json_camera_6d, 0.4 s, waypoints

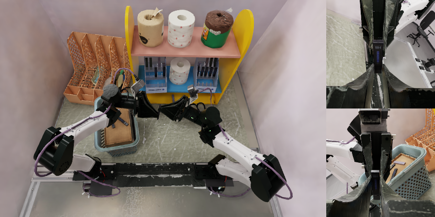R -4 -3 744, -89 -45 -7, 15 -44 89, 12. L -30 21 761, 99 13 -10, -15 44 -89, 13. Camera 951, 3 -51 -86
{"right": {"position": [-0.004, -0.003, 0.744], "rotation": [0.424, -0.781, -0.457, 0.153, -0.436, 0.887], "gripper": 0.012}, "left": {"position": [-0.030, 0.021, 0.761], "rotation": [0.070, -0.889, -0.453, -0.151, 0.440, -0.885], "gripper": 0.013}}

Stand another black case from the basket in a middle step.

{"right": {"position": [-0.002, -0.002, 0.743], "rotation": [0.425, -0.778, -0.464, 0.152, -0.444, 0.883], "gripper": 0.002}, "left": {"position": [-0.032, 0.021, 0.761], "rotation": [0.066, -0.888, -0.455, -0.145, 0.442, -0.885], "gripper": 0.030}}
